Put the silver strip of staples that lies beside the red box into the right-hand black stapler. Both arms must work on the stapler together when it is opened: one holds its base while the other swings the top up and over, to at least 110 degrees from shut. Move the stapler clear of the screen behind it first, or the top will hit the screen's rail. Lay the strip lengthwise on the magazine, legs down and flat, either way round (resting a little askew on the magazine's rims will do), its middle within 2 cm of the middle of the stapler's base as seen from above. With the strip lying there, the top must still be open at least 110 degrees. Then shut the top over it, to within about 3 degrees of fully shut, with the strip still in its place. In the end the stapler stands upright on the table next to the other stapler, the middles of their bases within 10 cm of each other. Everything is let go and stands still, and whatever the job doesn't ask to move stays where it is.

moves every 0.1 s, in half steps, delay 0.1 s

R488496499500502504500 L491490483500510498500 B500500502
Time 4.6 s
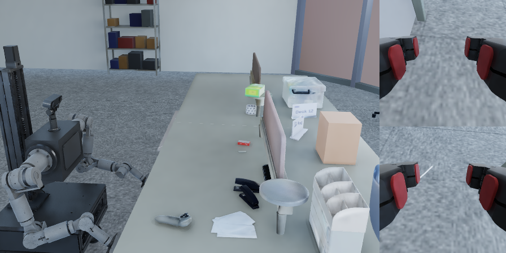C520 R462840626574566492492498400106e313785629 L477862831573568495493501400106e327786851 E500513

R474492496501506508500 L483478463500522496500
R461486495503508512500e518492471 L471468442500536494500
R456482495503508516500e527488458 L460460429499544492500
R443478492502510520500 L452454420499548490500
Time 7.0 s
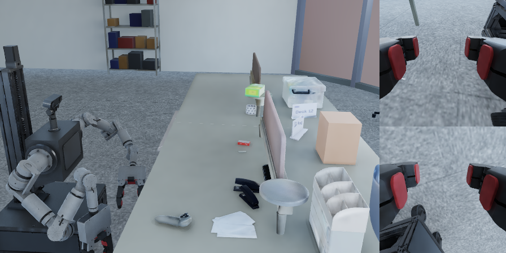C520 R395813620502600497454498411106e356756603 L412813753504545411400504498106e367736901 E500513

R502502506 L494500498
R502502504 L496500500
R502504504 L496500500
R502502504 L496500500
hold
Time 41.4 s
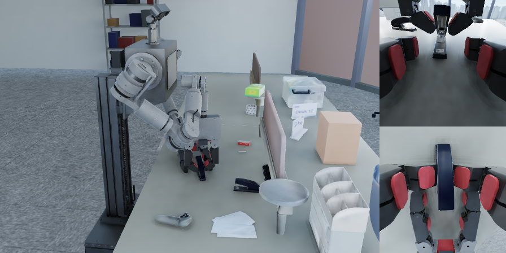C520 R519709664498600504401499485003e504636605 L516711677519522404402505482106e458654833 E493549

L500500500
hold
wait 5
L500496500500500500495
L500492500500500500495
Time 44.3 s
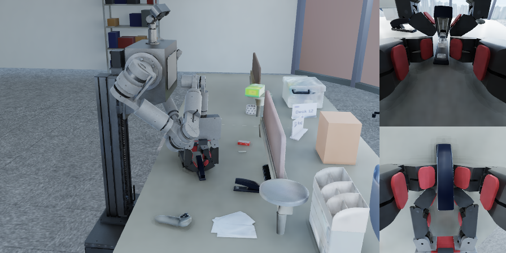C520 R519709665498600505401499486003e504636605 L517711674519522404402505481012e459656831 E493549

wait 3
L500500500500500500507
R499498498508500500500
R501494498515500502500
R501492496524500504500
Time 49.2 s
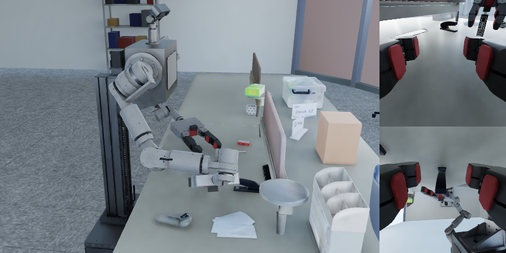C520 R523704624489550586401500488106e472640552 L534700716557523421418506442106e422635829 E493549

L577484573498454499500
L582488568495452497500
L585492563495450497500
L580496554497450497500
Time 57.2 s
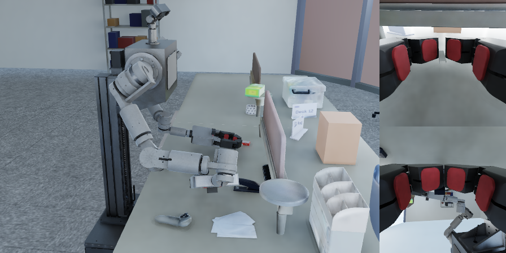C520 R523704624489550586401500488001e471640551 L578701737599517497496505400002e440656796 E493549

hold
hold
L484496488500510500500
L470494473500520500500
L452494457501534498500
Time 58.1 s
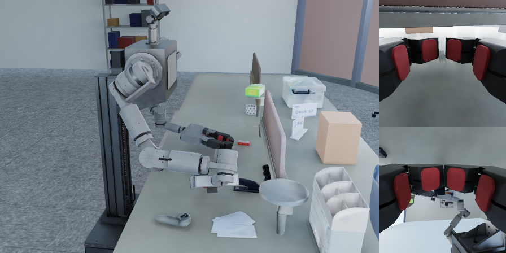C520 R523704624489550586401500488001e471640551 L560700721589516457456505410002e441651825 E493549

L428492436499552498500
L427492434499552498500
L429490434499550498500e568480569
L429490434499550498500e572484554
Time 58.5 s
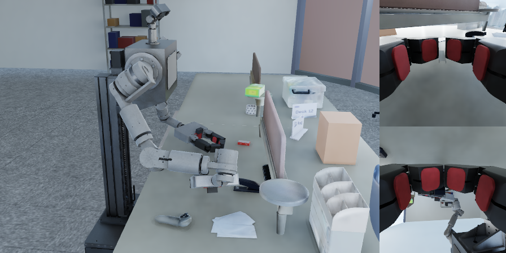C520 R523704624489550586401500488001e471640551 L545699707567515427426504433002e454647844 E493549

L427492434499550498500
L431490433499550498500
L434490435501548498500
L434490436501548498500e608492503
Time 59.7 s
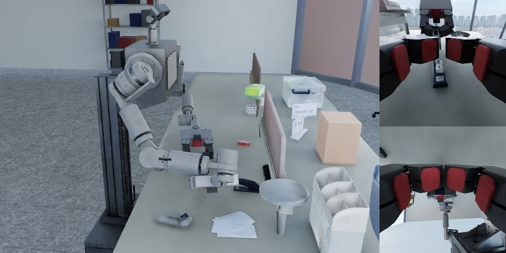C520 R523704624489550586401500488001e471640551 L516699670504514401400505497002e494651839 E493549

Le489504497
Le489502499
hold
hold
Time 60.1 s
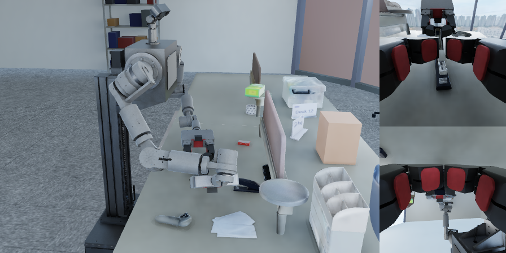C520 R523704624489550586401500488001e471640551 L518699669504514401400506497002e493652838 E493549

hold
hold
hold
L501504498
L505510495501496502500
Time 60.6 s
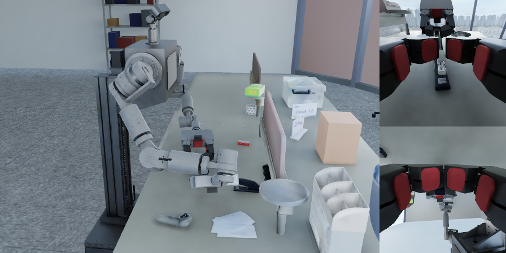C520 R523704624489550586401500488001e471640551 L518700669504514401400506497002e492652837 E493549

L506510492e470512489
L504510493500496500500
L501506496
hold
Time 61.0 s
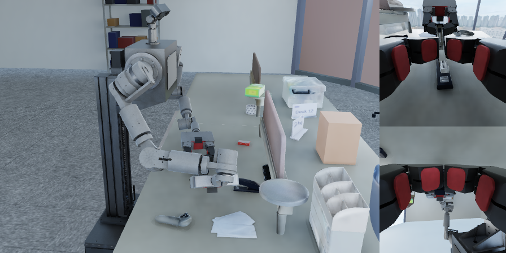C520 R523704624489550586401500488001e471640551 L518701668506514401400505494002e489654835 E493549

hold
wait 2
L500502500
L500506500
L500506500
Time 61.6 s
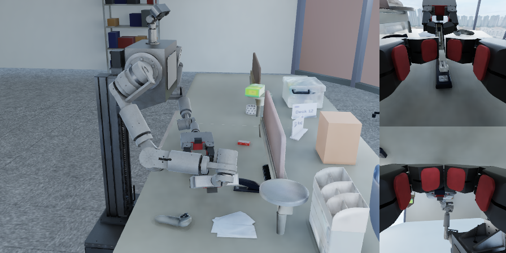C520 R523704624489550586401500488001e471640551 L518702668506514401400505494002e488654835 E493549

L500506500
L500506500
hold
L500504500
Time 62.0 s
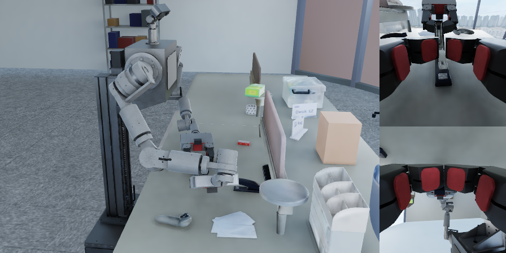C520 R523704624489550586401500488001e471640551 L518703668506513401400505494002e488655834 E493549

L500506500
hold
hold
L500500500
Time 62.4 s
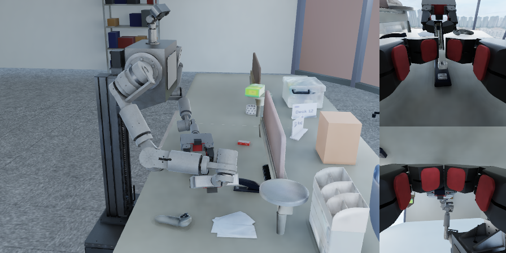C520 R523704624489550586401500488001e471640551 L518703667506513401400505494002e488655834 E493549

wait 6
L502498499
L504498501
hold
Le491502496
Le491502496
hold
hold
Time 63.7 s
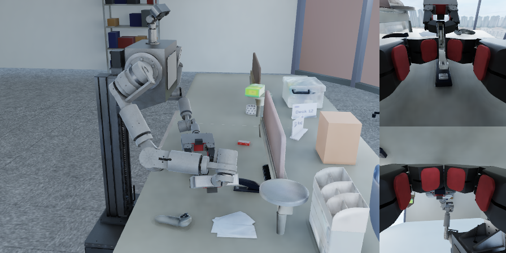C520 R523704624489550586401500488001e471640551 L520703668507513401400505494002e488655834 E493549

hold
hold
hold
L499498498500500500540
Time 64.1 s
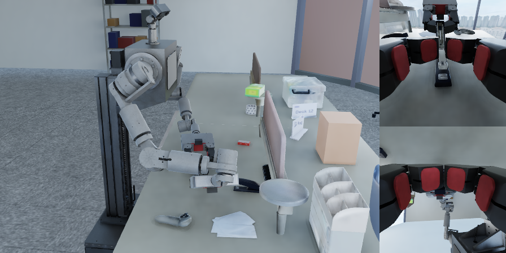C520 R523704624489550586401500488001e471640551 L519703668507513401400506494002e488655833 E493549

L498500501500500500540
L500500500500500500540
L500498500500500500540
L498492517500500500540
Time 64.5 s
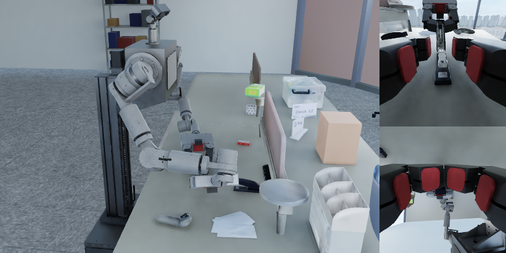C520 R523704624489550586401500488001e471640551 L519704668507514401400505494083e487654835 E493549

L496484532500500500523
L495486551504498501505e464480545
L492486564508496500500e454472555
L487492561510496499500
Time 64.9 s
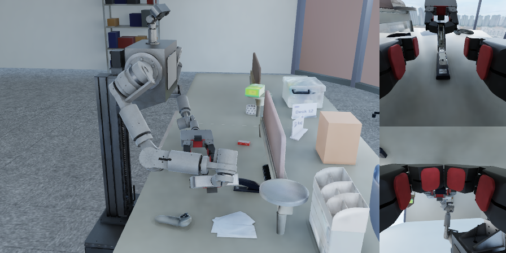C520 R523704624489550586401500488001e471640551 L518701678508516402400505493106e483651842 E493549

L492496556509496502500
L494498547506496500500
L495498536506496500500
L495498520
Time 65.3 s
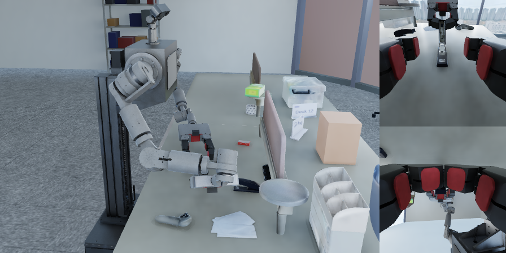C520 R523704624489550586401500488001e471640551 L517700688511522403401505490106e478645850 E493549

L497500505
hold
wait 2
R500510506500500500507 L501514489500500500495
R498522515 L502530477500502500495
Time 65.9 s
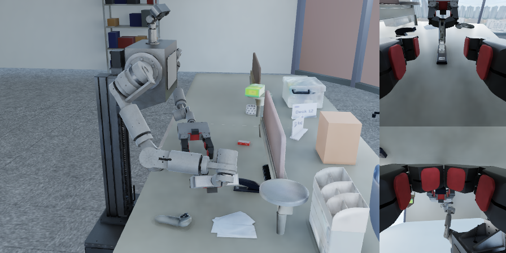C520 R523705624489550586401500488001e471641552 L516701688511522403401505490101e477645850 E493549

R498526517 L505532466500502500495
R498524517 L506528459500500500495
R498522515500502500500 L505518464500500500495
R497520513 L505508470500500500495
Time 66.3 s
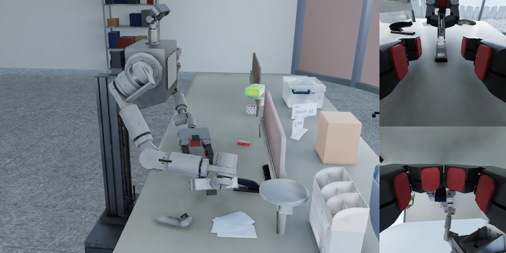C520 R522710627490550586401499488001e470642553 L517707680510522403401504490091e478650844 E493549

R498510507 L502502485500500500495e492510484
L501498498500500500495e490504492
L500500500499500498495
L498500501500500500495
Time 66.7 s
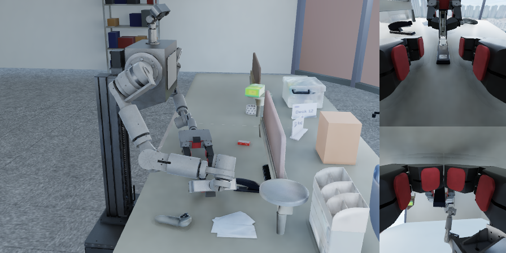C520 R522712628490550586401499488001e469643554 L518708678511522403401505490079e478652841 E493549

L498498501500500500495
L499498498500500500495
L500500494500500500495
L503500489500500500495
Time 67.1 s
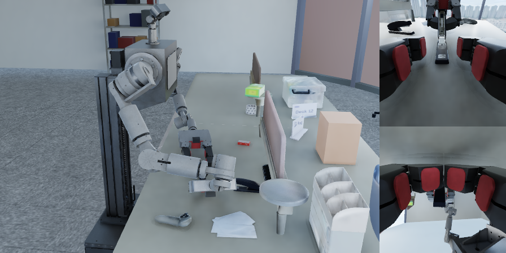C520 R522712628490550586401499488001e469643554 L518708678511523403401505490056e478652841 E493549

L500500485500500500495
L500502485500500500495
L501502487500500500495
L503500487500500500495
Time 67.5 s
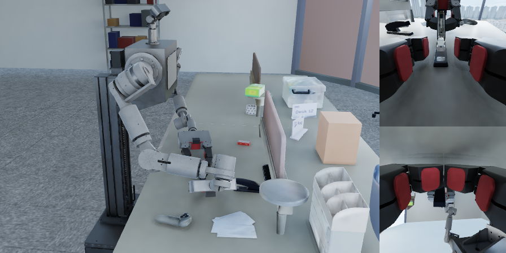C520 R522712628490550586401499488001e469643554 L518708675511522403401505490030e478653839 E493549

L502500485500500500495
L500500485500500500495
L500500492500500500495
L499498498500500500495e490502494
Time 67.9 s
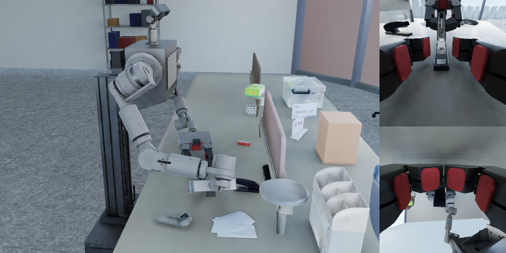C520 R522712628490550586401499488001e469643554 L518708672511522403401505490023e478654837 E493549

L500500500500500500495e491502496
L500500500499500498495
L500498500500500500495
L498498501500500500495
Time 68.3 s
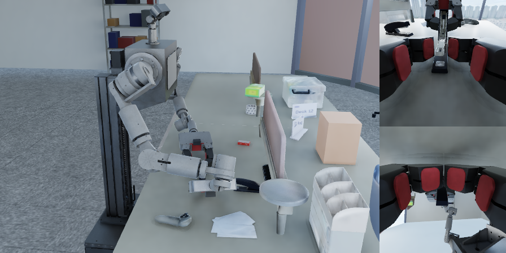C520 R522712628490550586401499488001e469643554 L518709672510522403401506491014e478655836 E493549

L500500500500500500495
hold
hold
hold
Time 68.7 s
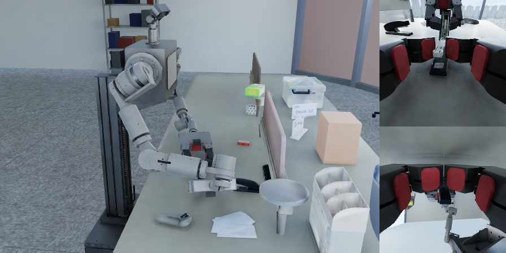C520 R522712628490550586401499488001e469643554 L519709673511523403401505490003e478655836 E493549

hold
L500498500500500500507
hold
R486500516
R474500534501502502500
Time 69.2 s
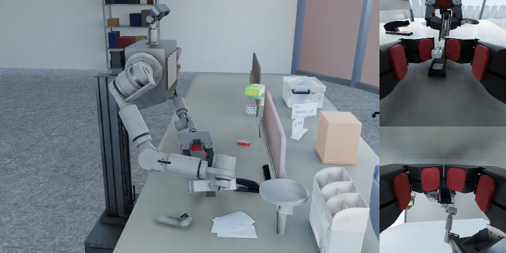C520 R522712629490551586401500489001e467644555 L519709673511523403401505490003e478655836 E493549

R476488550
R481476561
R492458556
R498442548
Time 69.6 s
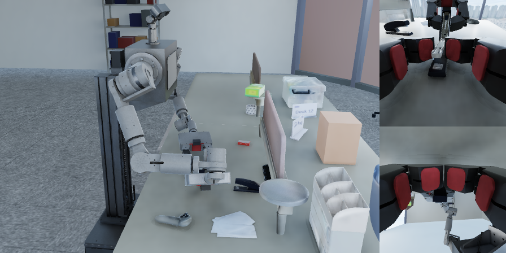C520 R517707640490550586401498489001e461647556 L519709673511523403401505490003e477655836 E493549

R501454537491500498500
R501470529485500498500
R500480525481500497500
R500484523479500497500
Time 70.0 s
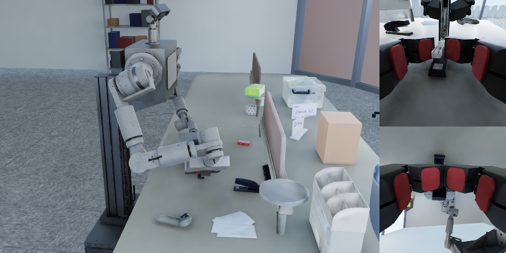C520 R517699648491558581401499489001e461647557 L519709673511523403401505490003e478655836 E493549

R502488522479500497500
R502490522481500497500
R502490524481500497500
R502492524479500497500
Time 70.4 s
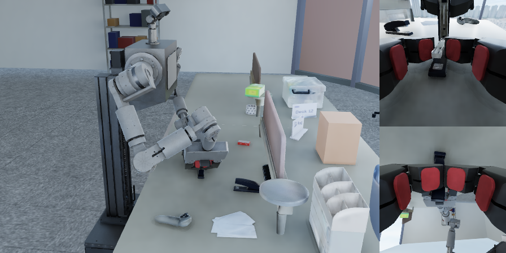C520 R518697654492572569400499490001e467646559 L519709673511523403401505490003e478655836 E493549

R502494524479500497500
R502496524479500497500
R503500526479500497500
R503502526479500497500
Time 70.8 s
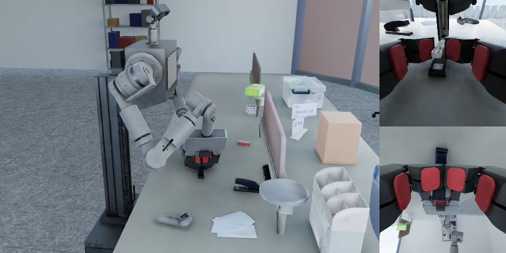C520 R518697658493581558400499491001e477645564 L519709673511523403401505490003e478655836 E493549

R503502526479500497500e560494555
R503504526479498497500e560494563
R503506526479498497500
R502508524479500497500
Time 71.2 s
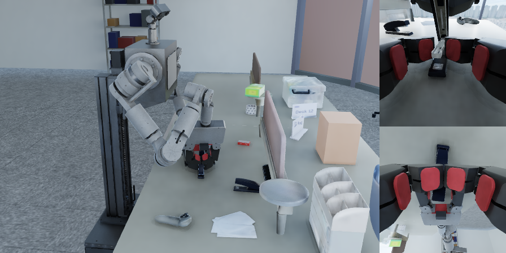C520 R518698664494589544400499490001e489643575 L519709673511523403401505490003e478655836 E493549

R502510522481500497500
R503512520481500497500
R502510516485500498500
R501506512489500499500e515494548
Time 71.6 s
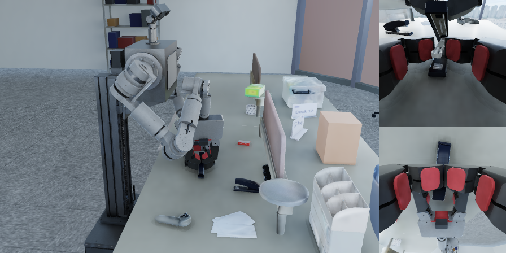C520 R518701668496595532400499490001e498640586 L519709673511523403401505490003e478655836 E493549

R502502506494500500500e506500531
hold
hold
hold
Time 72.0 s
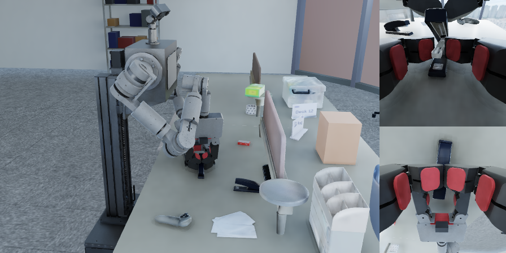C520 R519701669497596529400500490001e499640591 L519709673511523403401505490003e478655836 E493549

hold
R500500500500500500490 L501498502500500500540
L499496504500500500540
L498494509500500500540
L500494515500500500540
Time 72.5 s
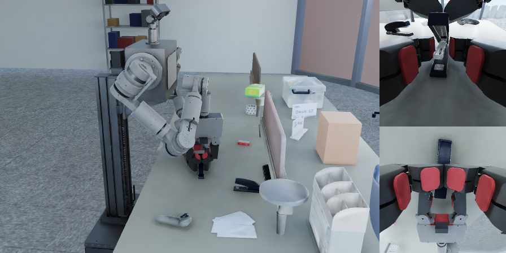C520 R518701669497596529400500490001e500639593 L518708674511523403401505490075e477654837 E493549

R500506506492500500500 L500494516500500500540
R499512513485498498500 L501494518500500500522
R500512515485498498500 L500494516500500500505
R501512512485500498500 L500496515
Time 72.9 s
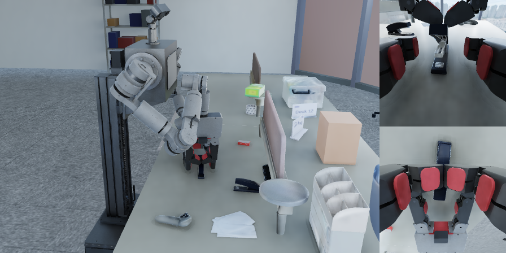C520 R518704670497598521401499490001e502638597 L518707677511523403401506491106e477653840 E493549

R502510508487500499500 L501498510
R502508508491500498500 L500500506e487500499
R501504504 Le489500497
Re507490496
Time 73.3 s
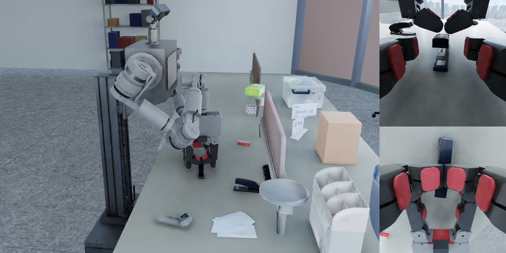C520 R518705672498599514401500490001e504635603 L519707678511522403401505490106e476652841 E493549

Re509490494
hold
hold
hold
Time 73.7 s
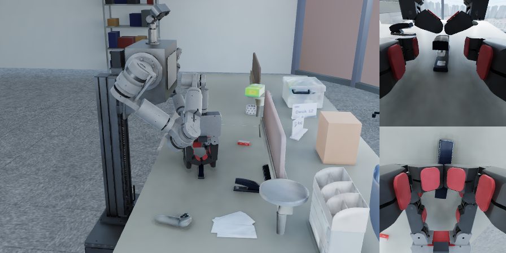C520 R519706671498599513400500490001e505635602 L519707678511522403401505490106e476652841 E493549

R500502500
R500506500
R500506500
R500506500e510490489
R501506502e512486489
R500504500
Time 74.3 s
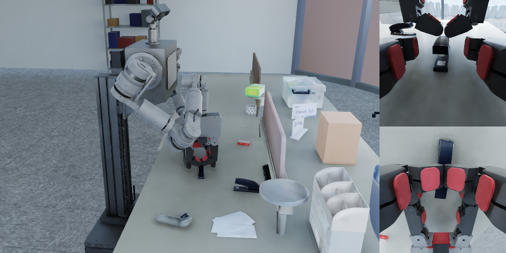C520 R519707671499599513400500490001e505634601 L519707678511522403401505490106e476652841 E493549

R500500500
R500500500
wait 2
R500480500500500500507 L500504508500506500495
R499458498 L499508513500510500495
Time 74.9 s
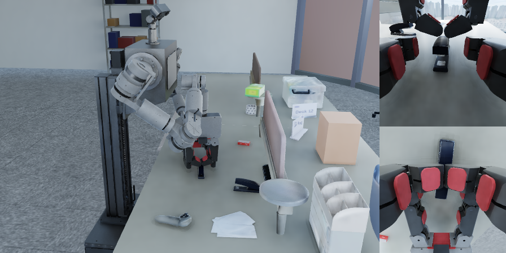C520 R519706671498599513400500490001e507633600 L517707679509522403400505492098e478652841 E493549

R504452468500494500500 L500510515500512500495
R507454438500488500500 L502508514500514500495
R512466412498486501500 L501506512500510500495
R515478397498484501500 L503504510500508500495e516498498
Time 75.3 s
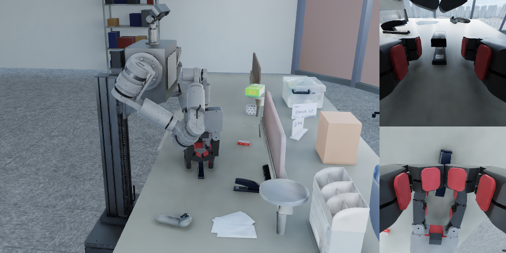C520 R520697661497599514401500483001e509630594 L519709682501522403400506500082e485651842 E493549

R515482391500484500500 L501500504500504500495
R514482393500484500500 L498500501500502500495
R514482393498484501500 L500498500500500500495
R516482393498484501500 L500498500500500500495
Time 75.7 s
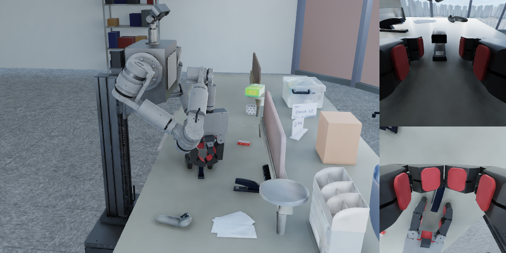C520 R523693638495599513404499470001e506628577 L518710683498523403400505503063e487650842 E493549

R514482393500486500500 L500500500500500500495
R511480392500486500500 L500500500500500500495
R507482391498486501500 L499500496500500500495
R505484391498488499500 L500500492500500500495e489508490
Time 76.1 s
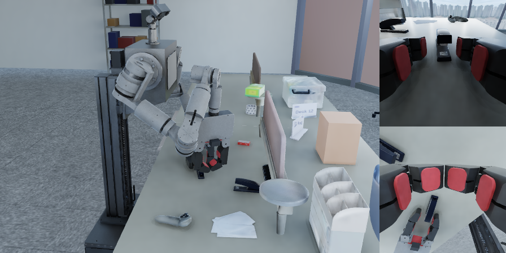C520 R526689615494599512409499459001e501624562 L518710682499522403400505502038e486651841 E493549

R502484396499490498500 L499500490500500500495e489508488
R501484401500490500500 L499500490500500500495
R498488414498490501500e465472443 L497502490500500500495
R497490426498492501500e469472450 L500500492500500500495
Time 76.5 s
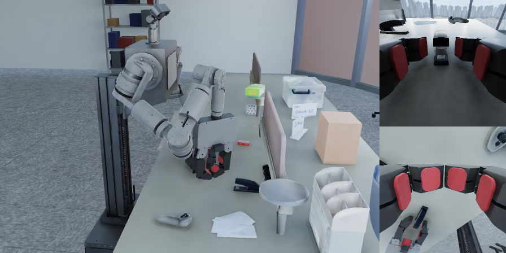C520 R526685591493599510413499451001e493620549 L518710680499522403400505502034e486652839 E493549

R499492438500494500500 L500500492500500500495
R498492451500496500500 L499500490500500500495
R498496476 L500500494500500500495
R500498494 L501500498500500500495
